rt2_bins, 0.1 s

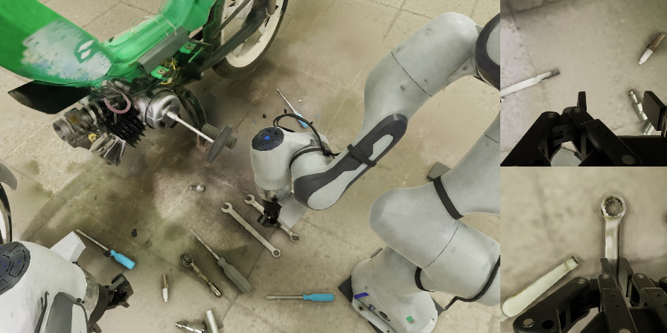R 290 -204 21, -19 -3 -98, -13 99 0, 14. L 298 244 196, 0 0 -100, 14 -99 0, 59. Camera 50 86 904, 42 -33 -85, -61 -79 0

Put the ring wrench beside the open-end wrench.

0 128 128 128 128 128 127 254 128 128 128 128 128 128 85
